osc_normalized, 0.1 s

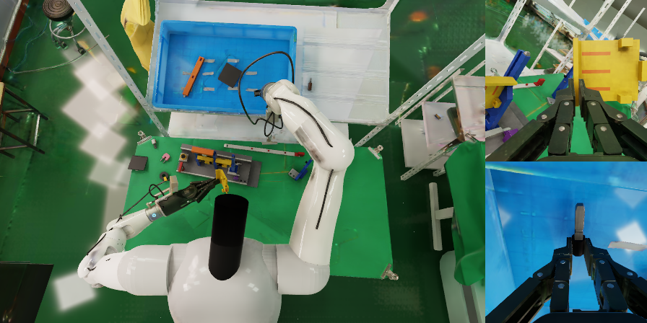R 669 -154 308, 54 0 -84, -8 99 -6, 13. L 315 53 217, 45 -89 6, -74 -33 58, 5. Camera 40 -42 1347, 30 -1 -95, -1 -100 1

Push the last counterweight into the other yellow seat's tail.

[-0.014, 0.001, 0.066, 0.000, 0.000, 0.000, 1.00, 0.000, 0.000, 0.000, 0.000, 0.000, 0.000, 1.00]
